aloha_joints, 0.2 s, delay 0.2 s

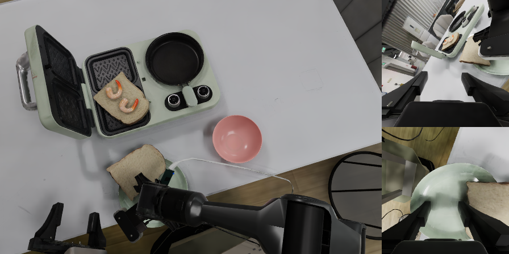R joints 59 122 -89 -1 56 -49, 210 89 19, 4 7 -100, 94 33 6, 55. L joints -3 39 -1 41 -19 18, 227 248 145, 92 -21 -33, -39 -51 -77, 71. Camera 175 12 763, 26 -8 -96, -29 -96 1
[-0.052, 0.672, -0.011, 0.716, -0.327, 0.312, 0.84, 1.036, 2.136, -1.560, -0.023, 0.970, -0.848, 0.66]

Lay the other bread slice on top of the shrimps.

[0.046, 0.864, -0.078, 0.925, -0.491, 0.415, 0.76, 1.023, 2.043, -1.591, -0.026, 1.078, -0.792, 0.64]
